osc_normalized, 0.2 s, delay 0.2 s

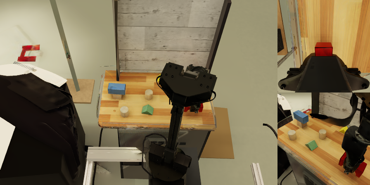R 223 -97 57, 1 -1 -100, 100 0 1, 29. Camera -298 70 809, 60 2 -80, 2 -100 0

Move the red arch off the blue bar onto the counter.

[-0.004, -0.017, -0.039, 0.000, 0.000, 0.000, 1.00]
